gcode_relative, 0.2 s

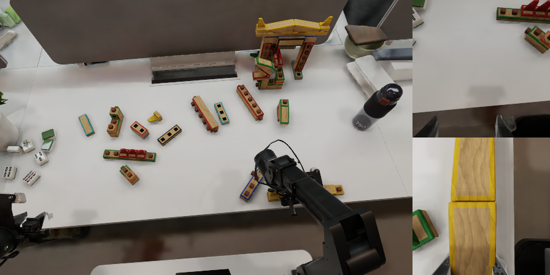R 259 -313 41, 1 -50 -87, -100 -2 0, 31. L 197 413 221, 64 -5 -77, -8 -100 0, 44. Camera 39 -28 903, 46 -1 -89, -7 -100 -2

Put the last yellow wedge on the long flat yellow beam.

T1 G91 G1 X-2.7 Y2.4 Z-6.6 A1.1 B0.8 C0.0 S19.5
T2 G91 G1 X0.0 Y0.0 Z0.0 A0.0 B0.0 C0.0 S44.7
